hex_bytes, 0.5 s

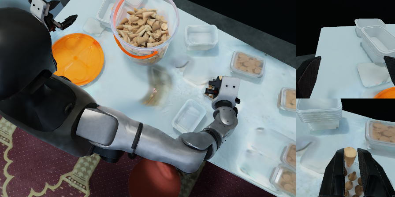R 226 729 230, 14 46 88, 99 -3 -14, 15. L -283 720 479, 63 29 72, 76 -4 -65, 82. Camera 828, -1 97 23, 100 1 0

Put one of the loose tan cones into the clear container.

74084B7F17718198BADEF800800800800800800000
